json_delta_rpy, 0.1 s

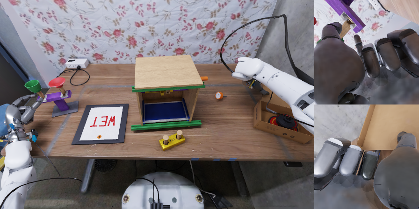R 623 -543 79, -26 -94 -21, -93 19 32, 48, tips -63 -135 230, -61 -194 232, -20 -142 134, -1 -145 130, 17 -145 120. L 525 589 133, 88 -44 -17, 44 90 0, 33, tips -77 146 216, -78 191 217, -35 150 115, -16 152 116, 7 157 113. Camera 42 28 609, 68 1 -74, 0 -100 -1

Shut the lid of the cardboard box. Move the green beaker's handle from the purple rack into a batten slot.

{"right": {"position": {"x": -2.2, "y": -3.5, "z": 3.3}, "grip": 0.53}, "left": {"position": {"x": 4.1, "y": -2.4, "z": -0.9}, "rotation": {"roll": 0.2, "pitch": 0.0, "yaw": -0.3}, "grip": 0.21, "thumb": {"thumb_x": 1.8, "thumb_y": 3.3, "thumb_z": -0.8}, "index": {"index_x": 1.8, "index_y": -4.6, "index_z": -0.6}}}
